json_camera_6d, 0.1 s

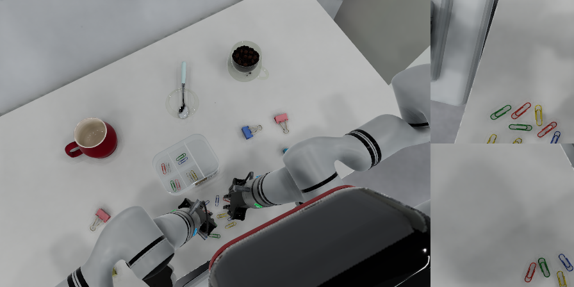R 31 135 750, -34 28 90, -7 94 -32, 17. L -25 158 741, 23 6 97, -74 -64 21, 18. Camera 806, 0 -32 -95
{"right": {"position": [0.031, 0.135, 0.750], "rotation": [0.938, 0.171, 0.301, -0.069, 0.944, -0.321], "gripper": 0.017}, "left": {"position": [-0.025, 0.158, 0.741], "rotation": [-0.629, 0.770, 0.106, -0.741, -0.636, 0.215], "gripper": 0.018}}

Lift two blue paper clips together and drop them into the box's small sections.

{"right": {"position": [0.035, 0.142, 0.748], "rotation": [0.937, 0.031, 0.348, 0.088, 0.943, -0.321], "gripper": 0.018}, "left": {"position": [-0.024, 0.149, 0.744], "rotation": [-0.671, 0.732, 0.119, -0.699, -0.678, 0.228], "gripper": 0.018}}
